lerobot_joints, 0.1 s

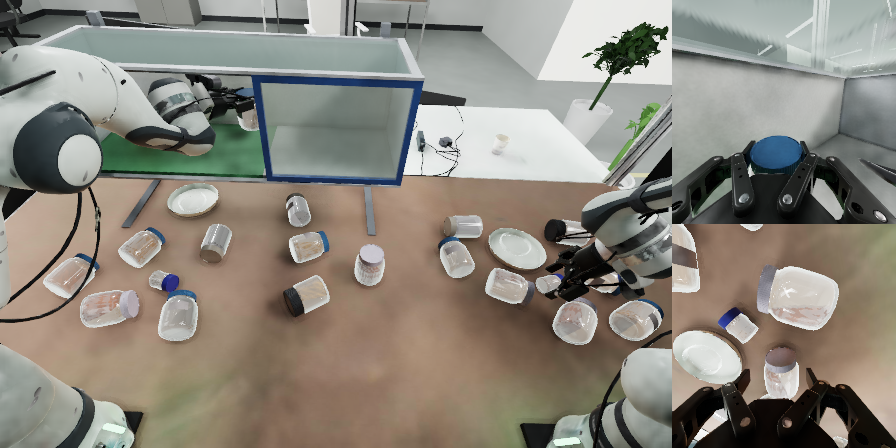R joints -14 -13 4 -164 44 152 64, 367 -561 112, 16 29 -94, -91 41 -3, 88. L joints -21 30 14 -89 -128 140 131, 849 308 397, 78 -63 -8, -63 -78 -1, 73. Camera -144 34 822, 71 -1 -71, 2 -100 3
{"right_j1.pos": -13.9, "right_j2.pos": -12.6, "right_j3.pos": 4.2, "right_j4.pos": -164.4, "right_j5.pos": 43.9, "right_j6.pos": 152.3, "right_j7.pos": 64.3, "right_grip.pos": 100, "left_j1.pos": -21.1, "left_j2.pos": 30.2, "left_j3.pos": 13.8, "left_j4.pos": -88.9, "left_j5.pos": -127.9, "left_j6.pos": 139.9, "left_j7.pos": 130.7, "left_grip.pos": 83}

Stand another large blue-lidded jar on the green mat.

{"right_j1.pos": -13.9, "right_j2.pos": -12.6, "right_j3.pos": 4.2, "right_j4.pos": -164.4, "right_j5.pos": 43.9, "right_j6.pos": 152.3, "right_j7.pos": 64.3, "right_grip.pos": 100, "left_j1.pos": -21.2, "left_j2.pos": 34.6, "left_j3.pos": 14.2, "left_j4.pos": -83.4, "left_j5.pos": -125.7, "left_j6.pos": 143.3, "left_j7.pos": 126.6, "left_grip.pos": 70}
